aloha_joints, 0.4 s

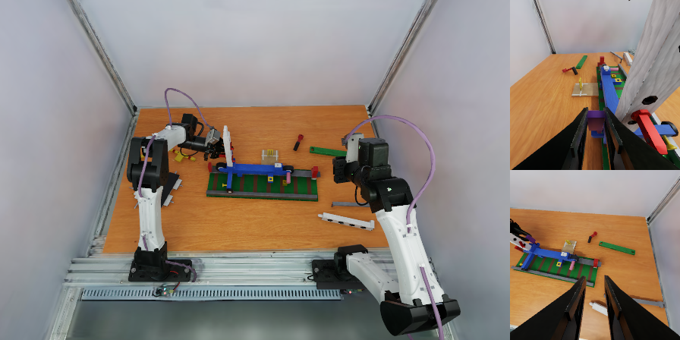R joints 8 50 62 -52 -1 0, 263 -267 278, 75 12 -65, 14 -99 -1, 24. L joints -7 132 95 -43 75 81, 428 90 107, -7 -97 -25, -100 8 -2, 21. Camera -173 -9 944, 52 0 -85, 0 -100 0
[-0.116, 2.299, 1.666, -0.757, 1.311, 1.415, 0.23, 0.135, 0.872, 1.082, -0.907, -0.010, 0.004, 0.26]

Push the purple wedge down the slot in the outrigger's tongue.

[-0.116, 2.294, 1.643, -0.717, 1.311, 1.386, 0.10, 0.135, 0.872, 1.082, -0.907, -0.010, 0.004, 0.26]
